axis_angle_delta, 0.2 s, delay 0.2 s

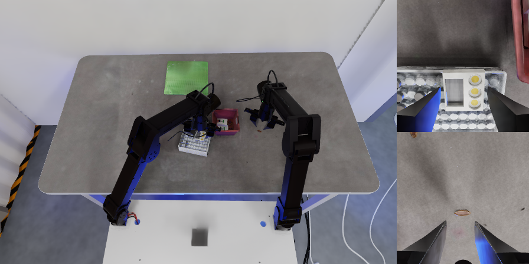R 395 -257 41, -1 -1 -100, -43 -90 1, 31. L 345 9 41, -1 0 -100, -20 -98 0, 51. Camera -158 -19 968, 49 3 -87, 3 -100 -2

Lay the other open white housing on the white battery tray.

right gripper: 3.1
left position: 0.4 0.4 1.3; rotation: -0.22 0.04 -0.97 0.7; gripper: 5.6
